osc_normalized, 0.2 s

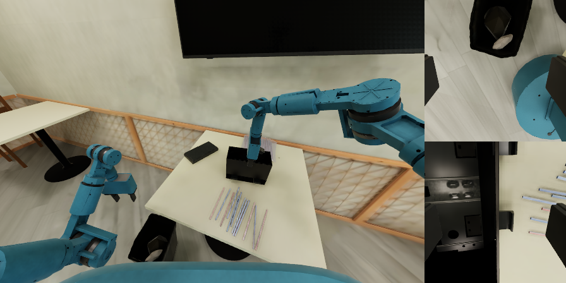R 609 -191 178, 4 -1 -100, -97 23 -4, 68. L 466 424 52, 1 0 -100, 2 -100 0, 72. Base. Camera 57 0 683, 82 1 -58, 1 -100 0

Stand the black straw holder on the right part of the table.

[-0.004, 0.006, -0.073, 0.003, -0.001, -0.028, -0.56, 0.000, 0.000, 0.000, 0.000, 0.000, 0.000, -1.00, 0.000, 0.000, 0.000]
